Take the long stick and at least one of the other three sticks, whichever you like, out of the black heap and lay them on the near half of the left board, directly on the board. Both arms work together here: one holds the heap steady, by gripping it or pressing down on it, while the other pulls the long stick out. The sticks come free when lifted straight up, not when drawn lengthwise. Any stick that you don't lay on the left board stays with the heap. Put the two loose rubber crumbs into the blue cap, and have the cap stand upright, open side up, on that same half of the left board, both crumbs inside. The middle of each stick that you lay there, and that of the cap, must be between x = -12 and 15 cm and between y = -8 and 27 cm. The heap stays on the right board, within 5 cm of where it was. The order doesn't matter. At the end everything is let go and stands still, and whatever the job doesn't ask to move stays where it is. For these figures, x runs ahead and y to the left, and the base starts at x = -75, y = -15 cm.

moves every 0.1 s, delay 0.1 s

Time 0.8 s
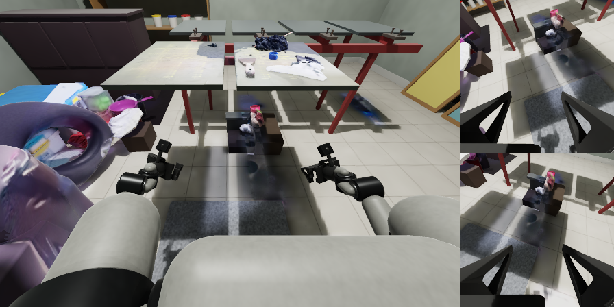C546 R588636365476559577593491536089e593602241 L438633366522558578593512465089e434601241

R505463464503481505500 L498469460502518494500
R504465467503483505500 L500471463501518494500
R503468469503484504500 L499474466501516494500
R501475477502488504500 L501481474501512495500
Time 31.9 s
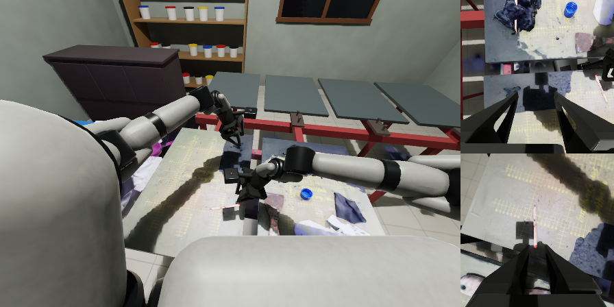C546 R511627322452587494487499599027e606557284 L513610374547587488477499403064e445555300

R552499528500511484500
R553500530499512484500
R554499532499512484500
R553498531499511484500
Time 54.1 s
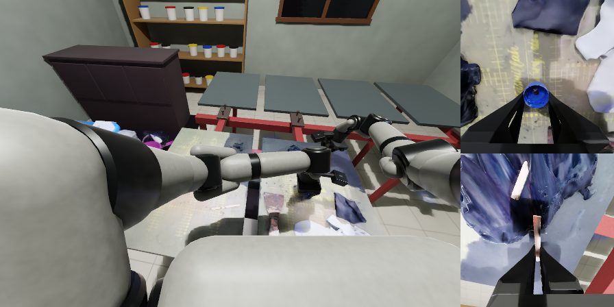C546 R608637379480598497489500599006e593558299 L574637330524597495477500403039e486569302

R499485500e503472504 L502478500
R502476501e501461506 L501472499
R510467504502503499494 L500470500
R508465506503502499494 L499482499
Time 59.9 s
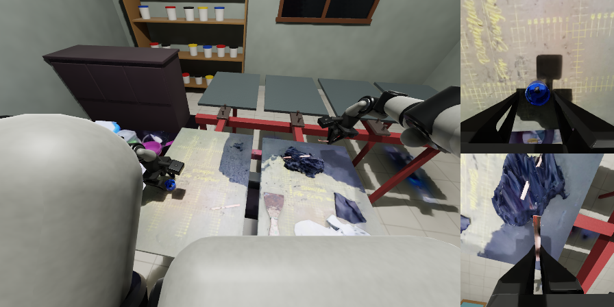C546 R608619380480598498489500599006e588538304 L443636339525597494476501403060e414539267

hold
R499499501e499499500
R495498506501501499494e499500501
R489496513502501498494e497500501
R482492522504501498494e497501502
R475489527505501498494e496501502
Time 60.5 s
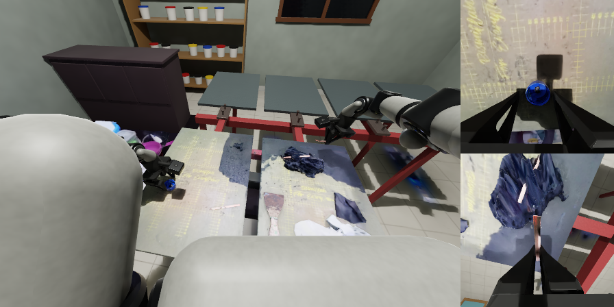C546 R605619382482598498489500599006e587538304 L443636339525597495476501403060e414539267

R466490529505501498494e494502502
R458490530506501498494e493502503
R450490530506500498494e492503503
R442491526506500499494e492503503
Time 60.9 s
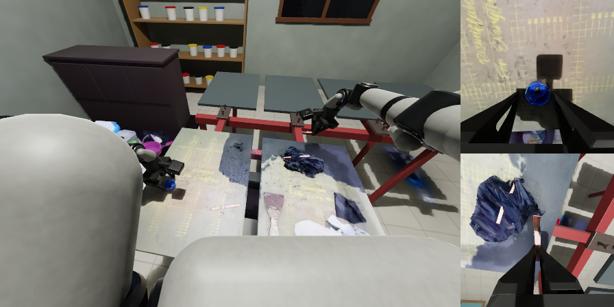C546 R591616393485599505491493599006e585539305 L443636339525597495476501403060e414539267

R436493521506500499494e492503502
R430495512505500500494e491503502
R425497505504500500494e491503502
R423500495e490503502
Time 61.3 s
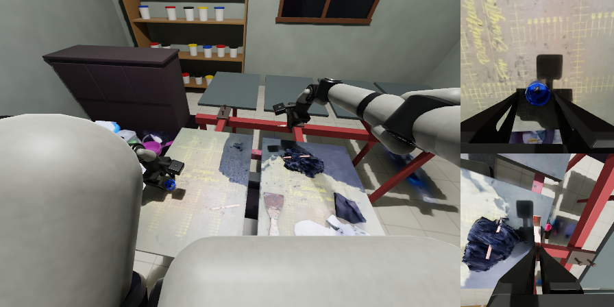C546 R565614400487598513491486599006e582541306 L443636339525597495476501403060e414539267

R421502485502499501494e491503502
R423506473e492503501
R429507464499499500494e492503501
R436508456498499498494e491503501
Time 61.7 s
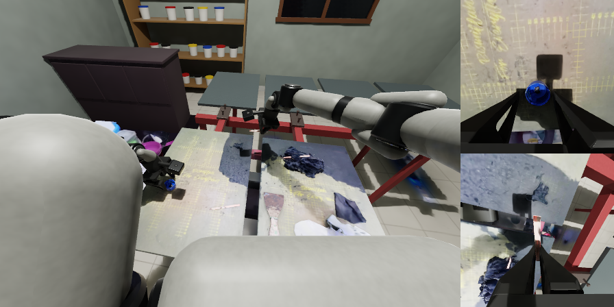C546 R534617392487598514490484598006e578543306 L443636339525597495476501403060e414539267

R441509449497498498494e491502501
R448511442496498498494e492502501
R459509441496499497494e492502501
R468508440496498495494e493502500
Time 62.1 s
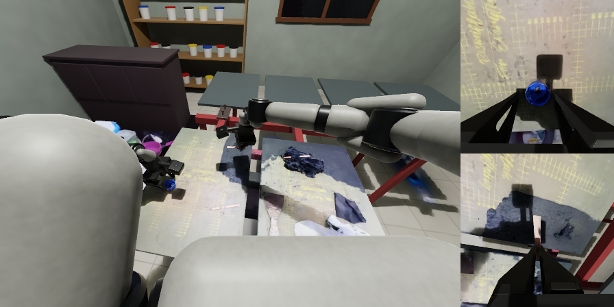C546 R512621370490599509487490599006e575544306 L443636339525597495476501403060e414539267

R476507440496498495494e493501500
R483506443496498495494e495501500
R490504449497498495494e495501500
R494503457498498495494e496500500
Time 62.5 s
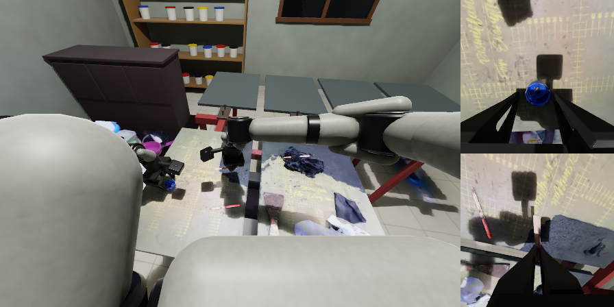C546 R503625346497600503484497599006e572546306 L443636339525597495476501403060e414539267

R498502464498499496494e496500500
R499500475498499497494e498499500
R501499486e498499500
R501498494e499499500
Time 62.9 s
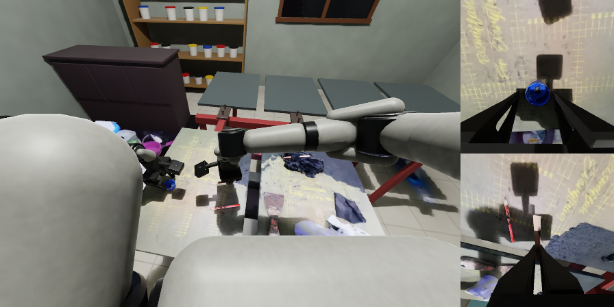C546 R501626334501600500482500598006e571546306 L443636339525597495476501403060e414539267

R502499497
R502499498
R502499498
R502499498
R502499499
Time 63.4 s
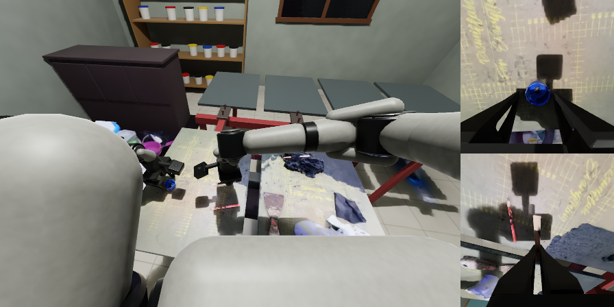C546 R501626333501600500481500598006e571546306 L443636339525597495476501403060e414539267

hold
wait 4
R500508500
R501517500
R501523500
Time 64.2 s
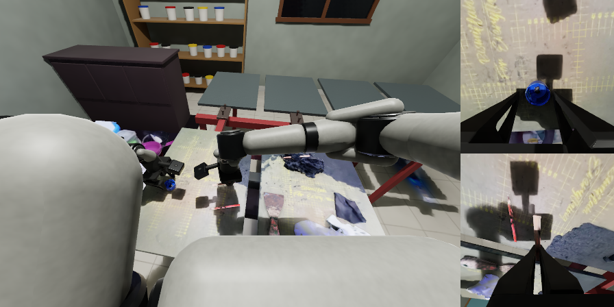C546 R502627332502600500482500598006e571547306 L443636339525597495476501403060e414539267

R499525500500500499494
R497521501
R496517500
R497509501501499501520
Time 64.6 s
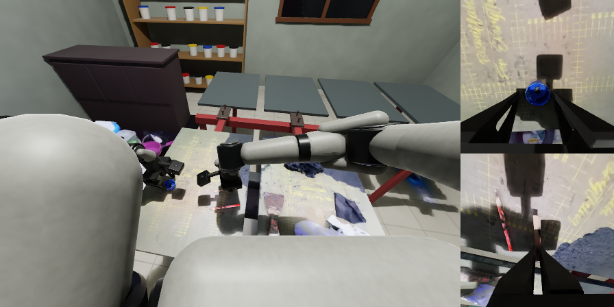C546 R503636332504600500483501599006e569552306 L443636339525597495476501403060e414539267

R498503501500499501520
R497500502500500501515
R498500502
R499499502
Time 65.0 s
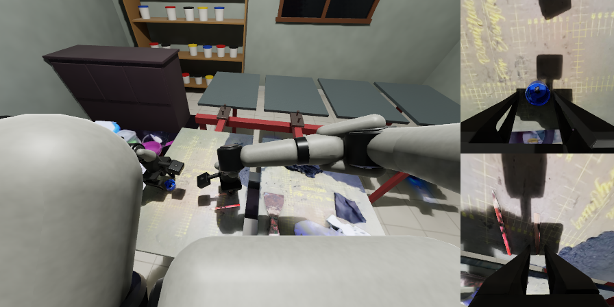C546 R503638332504600500482501598024e569553306 L443636339525597495476501403060e414539267

R498499502
R499499502
R498499501
R498499501
hold
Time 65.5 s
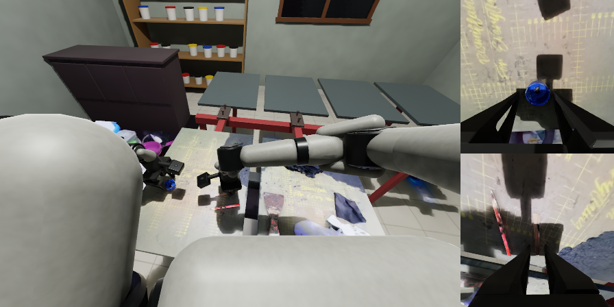C546 R502638332504600500483501598024e569554306 L443636339525597495476501403060e414539267

hold
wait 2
R500485500 L500485500
R501471500 L500471500
R500456499 L498456501
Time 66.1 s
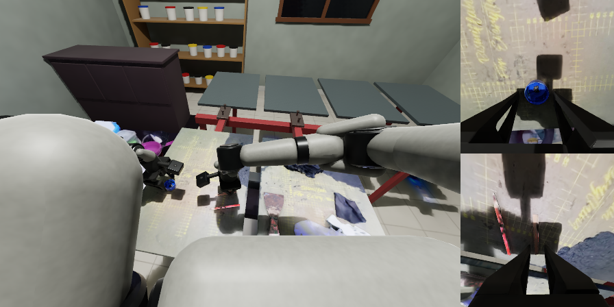C546 R501635332503600500482500598024e569552306 L443634338525597494476500403060e414537267

R504453500 L496448504
R504460499 L494455503
R504467499 L495463502
R504483497 L500479500
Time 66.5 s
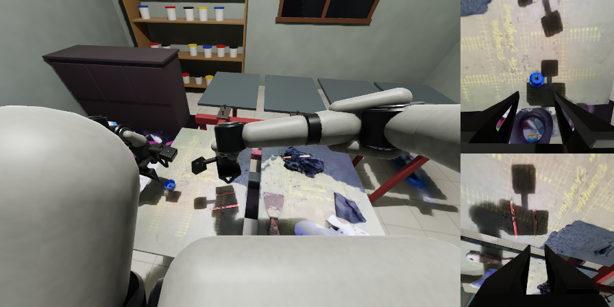C546 R501618333502600501481499598024e571542307 L441618339524597494477500403060e413528263

R504494497 L502490500
R504500497e499494500 L503496499
R504500496 L504496499
R504499500 L504496499
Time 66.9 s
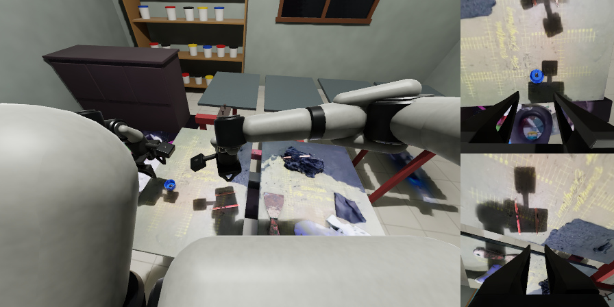C546 R501616332502600500482500598024e571539307 L440615339524597495477501403060e413526262

R504500499 L504496499
R503501499 L503497500
R502500499 L502497501
L501497501
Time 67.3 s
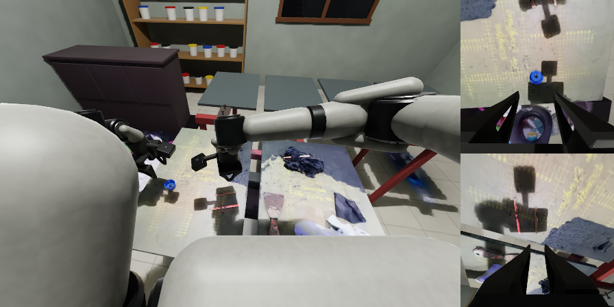C546 R501616332503600500482500598024e571538307 L441615339524597494476500403060e413526262

L500498501
hold
hold
hold
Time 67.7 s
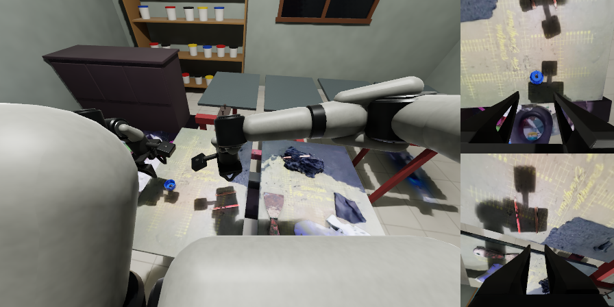C546 R501616332503600500482500598024e571538307 L441615339524597494476500403060e413526262

hold
hold
hold
hold
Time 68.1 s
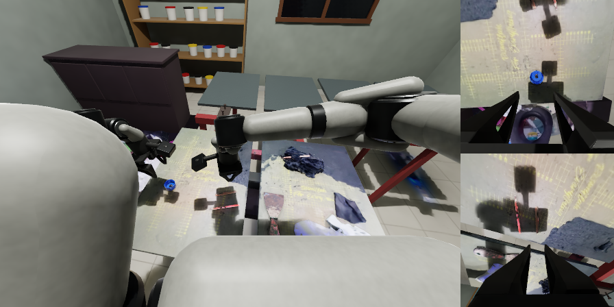C546 R501616332503600500482501598024e571538307 L441615339524597494476500403060e413526262

hold
hold
hold
hold
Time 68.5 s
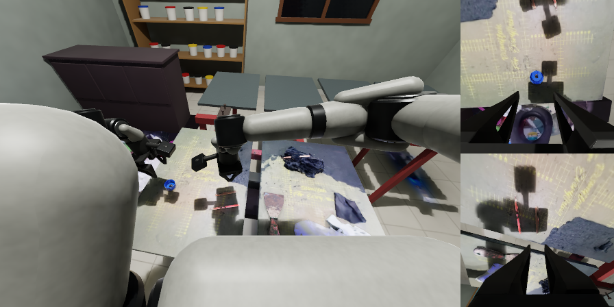C546 R501616332503600500482501598024e571538307 L441615339524597494476500403060e413526262

hold
hold
hold
hold
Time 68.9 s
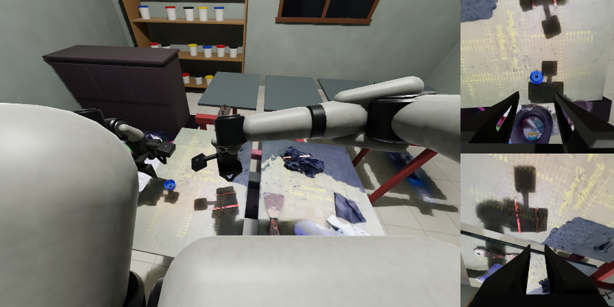C546 R501616332503600500482501598024e571538307 L441615339524597494476500403060e413526262

done
